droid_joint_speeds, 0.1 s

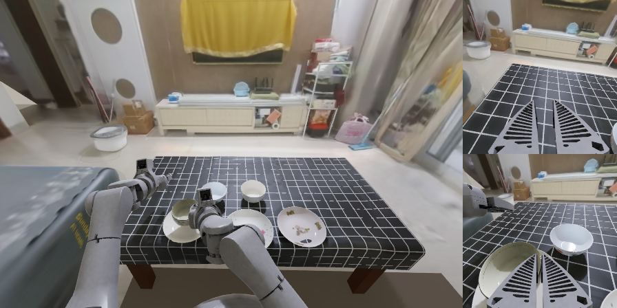R joints -49 6 -39 -106 19 -49 -31, 549 160 96, 77 32 -56, 32 -94 -11, 8. L joints 43 4 -13 -106 -10 57 -3, 696 329 122, 85 2 -52, 11 -98 14, 33. Base. Camera 39 24 675, 84 0 -55, 0 -100 0

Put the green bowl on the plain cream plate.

[0.00, -0.01, 0.00, 0.22, 0.00, 0.17, 0.05, 1.00, 0.00, 0.00, 0.00, 0.00, 0.00, 0.00, 0.00, 0.72, 0.000, 0.000, 0.00]
